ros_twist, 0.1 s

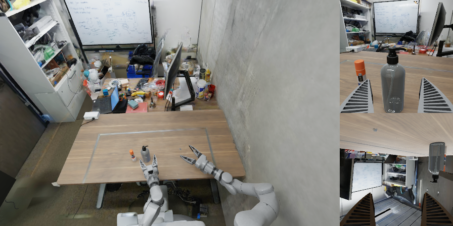R 597 -95 171, 70 72 -1, -72 70 -2, 101. L 575 200 138, 94 25 -24, 26 -97 2, 101. Camera -41 43 1286, 68 -2 -73, -5 -100 -2

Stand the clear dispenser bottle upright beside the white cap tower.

right_twist: {linear: {x: 0.000, y: 0.000, z: 0.000}, angular: {x: 0.00, y: 0.00, z: 0.00}}
right_gripper: {position: 0.103}
left_twist: {linear: {x: 0.000, y: 0.000, z: 0.000}, angular: {x: 0.00, y: 0.00, z: 0.00}}
left_gripper: {position: 0.102}
